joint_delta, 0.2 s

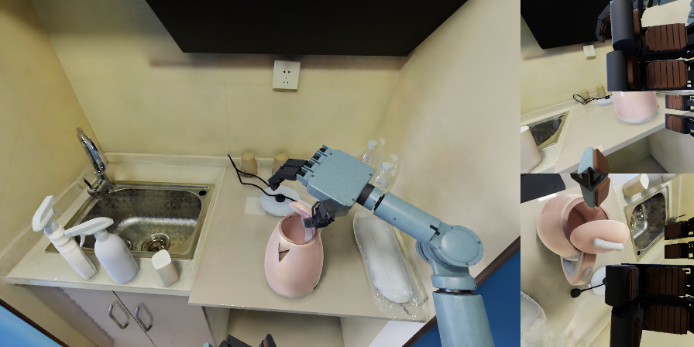R joints 125 -93 -89 -87 72 54 -70, 445 -87 289, 20 13 -97, -86 -44 -24, 92, tips -78 -58 118, -100 -163 117, -76 -175 113, -14 -81 61, 6 -92 53. L joints -56 -83 -70 122 -67 -60 -10, 225 60 111, 97 15 -17, 17 -98 8, 94, tips -76 62 115, -96 168 113, -72 181 110, -12 82 60, 8 92 53. Torso joints 191. Base. Camera 57 1 686, 78 0 -63, 0 -100 0

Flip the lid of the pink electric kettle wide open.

R496502498522520491470501t500500500i500501500m500501500r500500500l500500500 L500500500500500500500503t500501500i500500500m500499500r500500500l500500500 B500500500
